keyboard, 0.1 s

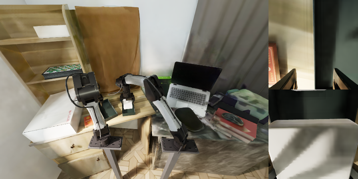R -73 583 628, 0 100 0, 99 0 12, 72. L -309 571 589, 1 100 1, 84 -1 55, 46. Camera 652, -2 57 82, 100 3 0

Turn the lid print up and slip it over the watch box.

R> d1 f8 s1 x6 L> d1 f11 s2 x1
